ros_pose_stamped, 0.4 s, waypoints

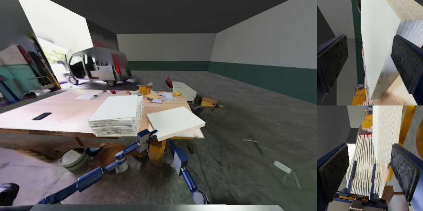R 556 -95 65, 95 31 0, 0 0 -100, 46. L 651 23 81, 72 -68 -17, -12 12 -99, 47. Base. Camera 109 -1 640, 88 0 -47, 0 -100 0
right_pose: {position: {x: 0.5555, y: -0.0951, z: 0.0653}, orientation: {x: -0.572, y: 0.416, z: -0.415, w: 0.573}}
right_gripper: {position: 0.0461}
left_pose: {position: {x: 0.6509, y: 0.0226, z: 0.0808}, orientation: {x: -0.300, y: 0.702, z: -0.592, w: 0.258}}
left_gripper: {position: 0.0474}
base: {forward: 0.0000, left: 0.0000, turn_left: 0.000}

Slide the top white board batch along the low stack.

right_pose: {position: {x: 0.5553, y: -0.0952, z: 0.0654}, orientation: {x: -0.572, y: 0.416, z: -0.415, w: 0.572}}
left_pose: {position: {x: 0.6549, y: 0.0189, z: 0.0785}, orientation: {x: -0.301, y: 0.701, z: -0.591, w: 0.261}}
left_gripper: {position: 0.0462}
base: {forward: -0.0001, left: 0.0002, turn_left: 0.000}
